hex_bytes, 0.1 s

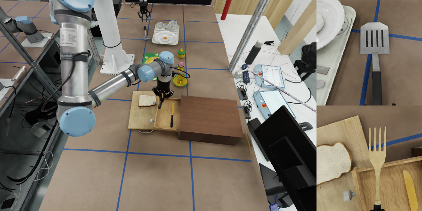R 28 829 621, -3 99 -10, 96 0 -29, 12. L -143 913 1730, 4 91 -42, -100 0 -10, 40. Camera 1003, 0 82 57, 100 0 0

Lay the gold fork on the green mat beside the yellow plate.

9227407E78127FF8B0FFF8008008008008008008AE
